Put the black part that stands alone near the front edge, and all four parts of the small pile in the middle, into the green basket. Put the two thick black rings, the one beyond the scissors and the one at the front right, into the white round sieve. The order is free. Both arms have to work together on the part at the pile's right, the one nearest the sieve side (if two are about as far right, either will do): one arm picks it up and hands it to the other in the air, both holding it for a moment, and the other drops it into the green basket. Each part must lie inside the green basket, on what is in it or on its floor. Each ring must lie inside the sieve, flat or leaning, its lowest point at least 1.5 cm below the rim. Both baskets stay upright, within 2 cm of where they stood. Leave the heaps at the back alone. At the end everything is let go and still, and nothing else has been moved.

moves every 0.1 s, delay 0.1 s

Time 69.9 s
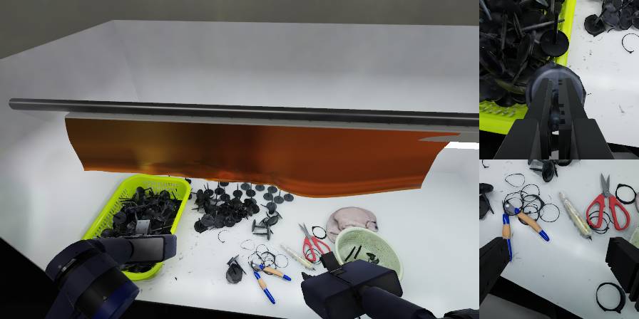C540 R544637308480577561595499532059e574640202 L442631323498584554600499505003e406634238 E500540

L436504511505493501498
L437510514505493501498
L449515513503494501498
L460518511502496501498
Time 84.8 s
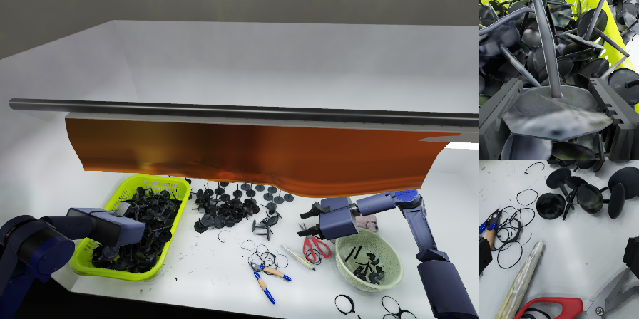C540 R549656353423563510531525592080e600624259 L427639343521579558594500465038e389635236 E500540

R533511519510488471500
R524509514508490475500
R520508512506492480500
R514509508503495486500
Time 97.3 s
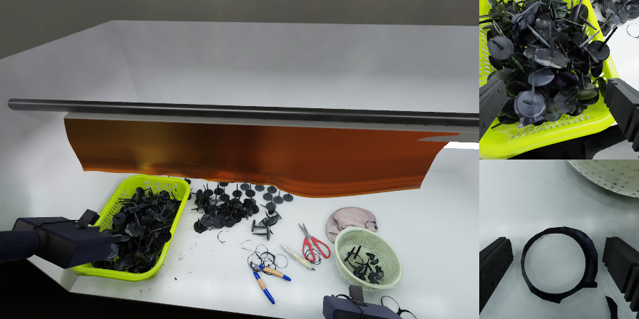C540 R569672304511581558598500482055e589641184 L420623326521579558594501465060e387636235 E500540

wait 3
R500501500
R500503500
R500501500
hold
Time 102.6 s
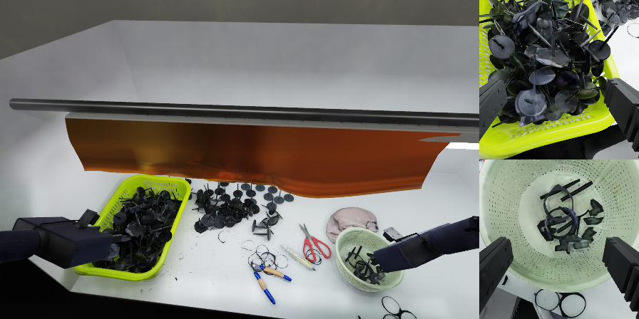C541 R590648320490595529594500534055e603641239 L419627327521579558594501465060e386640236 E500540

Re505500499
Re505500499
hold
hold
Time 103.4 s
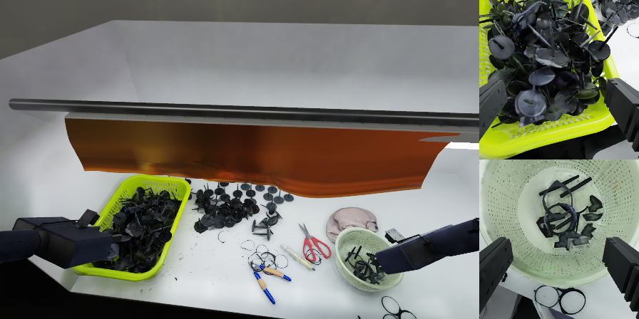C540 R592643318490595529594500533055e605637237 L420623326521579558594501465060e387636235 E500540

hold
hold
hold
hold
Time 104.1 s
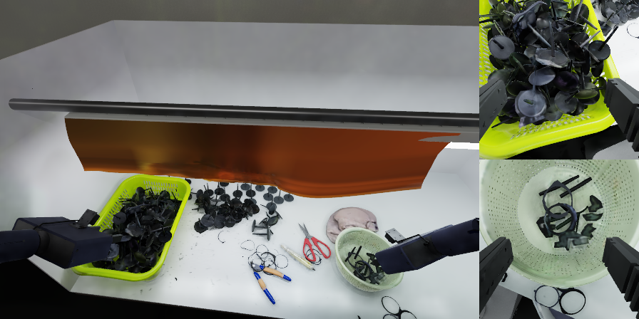C540 R592643318490595529594500533055e605637237 L420623326521579558594501465060e387636235 E500540

done
